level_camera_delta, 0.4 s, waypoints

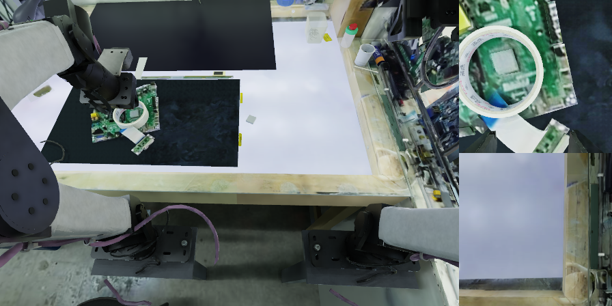R 292 249 341, 1 88 47, 100 0 -3, 90. L -257 431 382, 0 92 38, 100 2 -5, 39. Camera 549, -3 87 49, 100 4 0

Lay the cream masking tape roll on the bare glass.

L498526513498500499499
